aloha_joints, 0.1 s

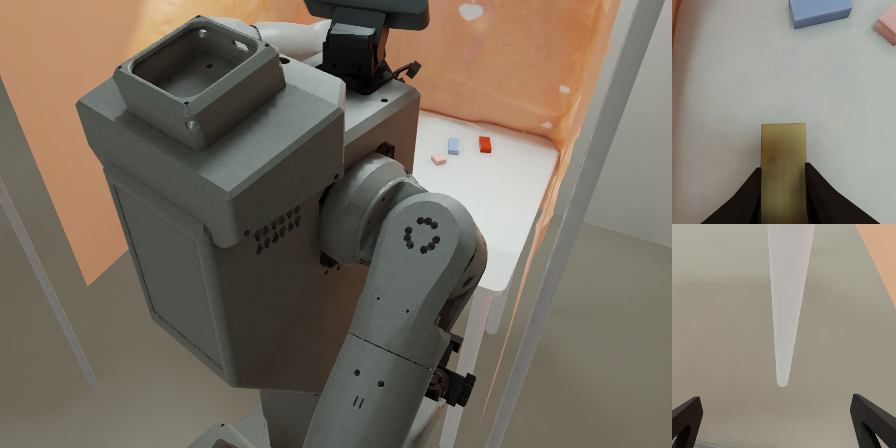R joints 54 -9 7 121 0 -15 -1, 239 -166 -192, 78 14 -61, 18 -98 0, 89. L joints 78 58 -91 -74 41 19 57, 704 316 64, 20 -55 -81, -95 -32 -2, 25. Torso joints -443. Base. Head 22 52. Camera -486 -474 912, 56 49 -67, 65 -76 0
[1.356, 1.006, -1.586, -1.287, 0.716, 0.324, 0.994, 0.28, 0.935, -0.157, 0.129, 2.112, -0.003, -0.257, -0.026, 0.99, -0.443, 0.000, 0.000, 0.000, 0.384, 0.905]

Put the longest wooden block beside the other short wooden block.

[1.345, 1.003, -1.602, -1.267, 0.706, 0.297, 1.020, 0.23, 0.935, -0.157, 0.129, 2.112, -0.003, -0.257, -0.026, 0.99, -0.443, 0.000, 0.000, 0.000, 0.384, 0.904]
